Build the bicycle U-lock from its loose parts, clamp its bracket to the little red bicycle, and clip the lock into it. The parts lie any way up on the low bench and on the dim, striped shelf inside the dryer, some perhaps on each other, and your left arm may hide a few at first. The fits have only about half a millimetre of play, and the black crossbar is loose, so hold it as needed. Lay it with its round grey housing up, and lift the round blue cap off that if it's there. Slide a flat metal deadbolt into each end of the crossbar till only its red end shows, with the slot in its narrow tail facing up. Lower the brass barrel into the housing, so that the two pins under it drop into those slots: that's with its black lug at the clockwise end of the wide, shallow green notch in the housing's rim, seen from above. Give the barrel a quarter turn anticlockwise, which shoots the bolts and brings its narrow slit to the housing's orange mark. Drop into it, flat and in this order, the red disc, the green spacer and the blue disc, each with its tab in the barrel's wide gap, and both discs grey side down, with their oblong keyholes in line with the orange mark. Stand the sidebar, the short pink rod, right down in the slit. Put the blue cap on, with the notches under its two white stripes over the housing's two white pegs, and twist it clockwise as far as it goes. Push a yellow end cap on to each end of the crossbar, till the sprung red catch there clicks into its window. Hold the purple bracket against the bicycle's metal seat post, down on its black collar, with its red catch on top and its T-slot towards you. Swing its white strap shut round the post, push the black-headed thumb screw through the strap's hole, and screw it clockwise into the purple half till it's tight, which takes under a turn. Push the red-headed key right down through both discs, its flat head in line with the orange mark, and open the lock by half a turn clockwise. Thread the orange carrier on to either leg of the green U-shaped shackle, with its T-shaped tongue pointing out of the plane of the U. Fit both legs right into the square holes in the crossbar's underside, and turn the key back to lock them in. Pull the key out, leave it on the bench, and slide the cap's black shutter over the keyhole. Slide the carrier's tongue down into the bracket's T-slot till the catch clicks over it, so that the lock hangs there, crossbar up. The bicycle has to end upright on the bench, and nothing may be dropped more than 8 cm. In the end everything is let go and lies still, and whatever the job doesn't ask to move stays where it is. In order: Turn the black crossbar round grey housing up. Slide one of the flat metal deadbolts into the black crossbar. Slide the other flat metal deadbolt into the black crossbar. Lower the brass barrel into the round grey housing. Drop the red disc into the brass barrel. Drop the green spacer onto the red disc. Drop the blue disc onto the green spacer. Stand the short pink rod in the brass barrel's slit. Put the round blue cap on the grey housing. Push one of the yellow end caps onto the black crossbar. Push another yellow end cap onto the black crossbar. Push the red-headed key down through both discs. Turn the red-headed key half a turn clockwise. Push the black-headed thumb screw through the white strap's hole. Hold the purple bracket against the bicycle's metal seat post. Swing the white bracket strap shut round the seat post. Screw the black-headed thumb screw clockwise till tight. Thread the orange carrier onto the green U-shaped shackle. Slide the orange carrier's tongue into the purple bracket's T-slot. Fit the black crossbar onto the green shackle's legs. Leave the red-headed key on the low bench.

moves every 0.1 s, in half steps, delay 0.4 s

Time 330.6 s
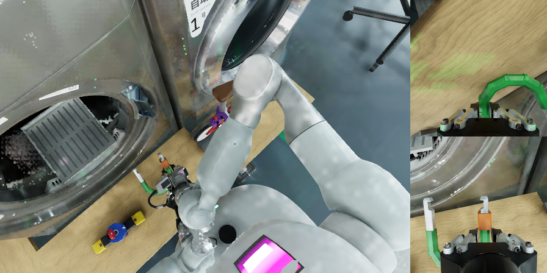C572 R464724292459577549583510554030e533625324 L466730281463548580410459484018e425664169

hold
R496496505493500496500
R494490510485498492500
R490484523484500491500
R489482528485502492500
R488486519491502498500
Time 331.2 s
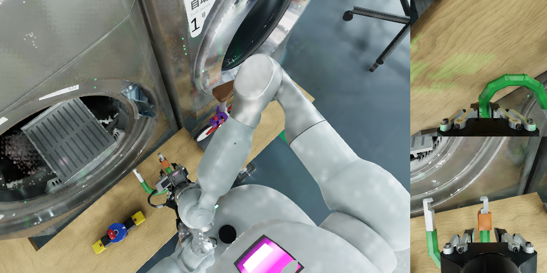C572 R464724291460578548583510554040e535625325 L466730281463548580410459484018e425664169

R495492512
hold
Re497490500
Re497490500
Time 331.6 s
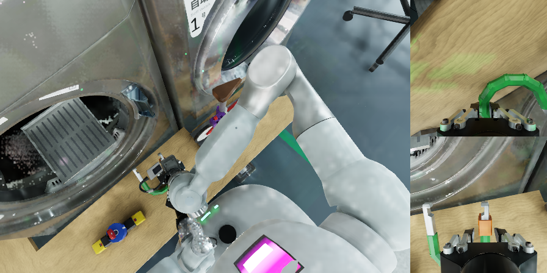C572 R462722293464585538583510554040e541624328 L466730281463548580410459484018e425664169

hold
hold
hold
hold
